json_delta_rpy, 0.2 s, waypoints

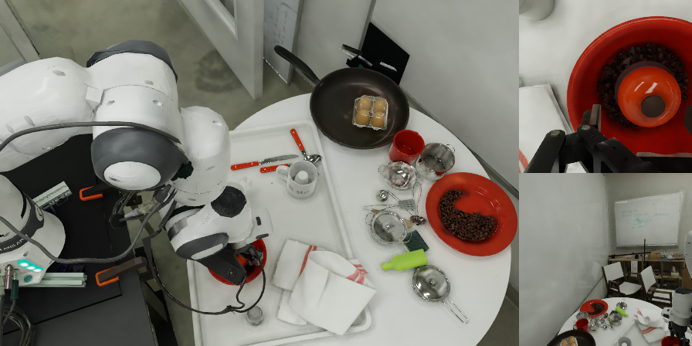R 413 -107 78, 2 -1 -100, -62 78 -2, 78. Camera 338 -471 1252, 16 43 -89, 94 -34 0

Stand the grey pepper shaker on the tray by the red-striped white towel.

{"arm": {"position": {"x": -8.1, "y": -59.5, "z": 43.1}, "rotation": {"roll": 0.2, "pitch": 1.2, "yaw": -13.1}, "grip": 0.75}}
